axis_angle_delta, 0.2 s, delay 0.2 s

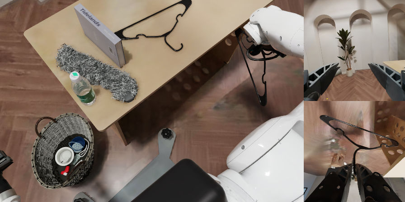R 220 -740 52, -15 -60 -79, 98 -20 -4, 6. L 491 310 182, 99 9 8, 10 -99 -12, 79. Camera 84 -18 809, 31 -24 -92, -61 -79 0

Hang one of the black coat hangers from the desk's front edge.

right position: 5.9 0.1 -2.5; rotation: -0.15 0.14 0.98 10.7; gripper: 0.0
